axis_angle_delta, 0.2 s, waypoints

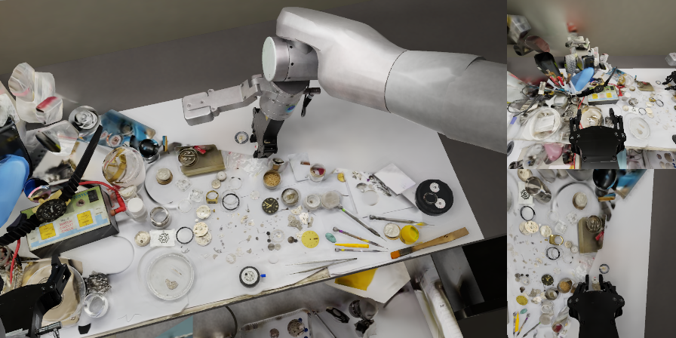R 561 -87 14, 6 20 -98, 96 -28 0, 25. L 460 311 159, 81 -10 -58, -14 -99 -2, 70. Camera 194 105 847, 36 -18 -92, -45 -90 0

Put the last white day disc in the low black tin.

right position: -0.2 -0.1 -0.4; rotation: -0.77 -0.46 0.44 0.2; gripper: 2.6
left position: 0.0 0.0 0.0
